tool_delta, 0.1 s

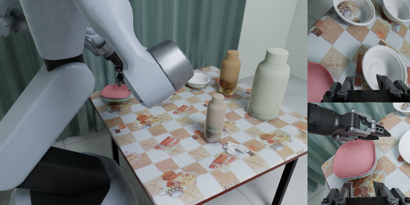R -124 495 961, -26 68 68, 92 38 -4, 39. L -76 513 1083, 58 78 22, 76 -43 -48, 40. Camera 620, 0 51 86, 100 0 0

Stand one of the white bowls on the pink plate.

R500500500500500500501 L500498509500500500501
